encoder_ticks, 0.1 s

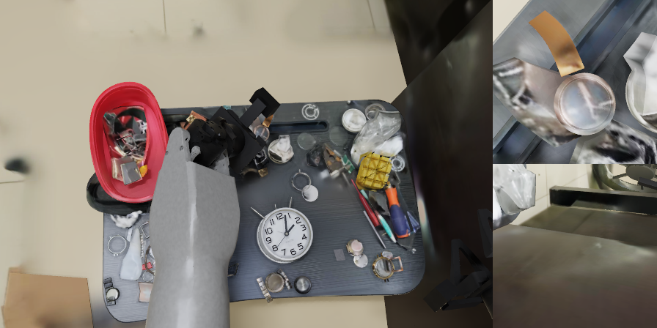R joints 30 10 -9 126 94 13 25, 440 -250 222, 93 -1 -37, 37 1 93, 89. L joints 18 0 -8 -69 -42 33 57, 675 49 71, 35 -46 -82, -80 -60 0, 45. Camera 405 158 806, 28 -13 -95, -12 -99 10
2393,2166,1948,3476,3119,2195,2337,89,2258,2046,1952,1266,1573,2423,2701,45

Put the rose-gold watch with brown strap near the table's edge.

2393,2166,1948,3476,3119,2195,2337,89,2261,2009,1959,1277,1560,2479,2648,46
